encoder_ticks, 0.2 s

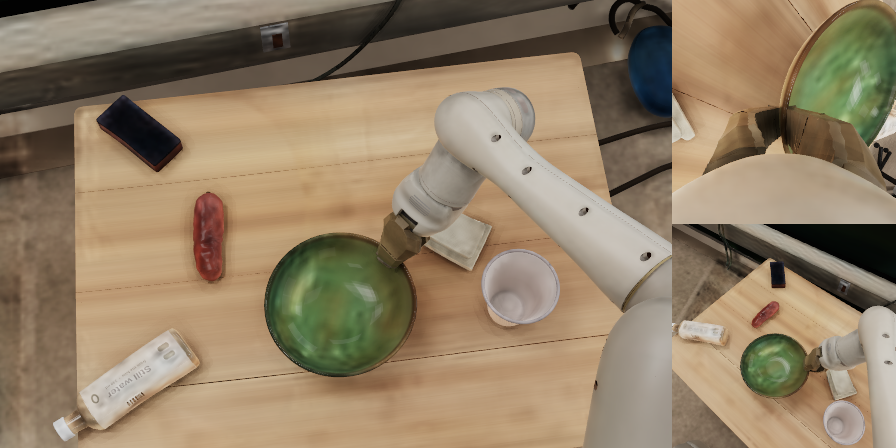R joints -17 65 57 59 -17 84 -191, 553 -68 81, -35 45 -82, -51 65 57, 10. Camera 154 54 1334, 34 -4 -94, -12 -99 0
1857,2792,2695,2716,1851,3009,-131,10

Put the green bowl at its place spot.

1829,2777,2701,2789,1844,3006,-178,0
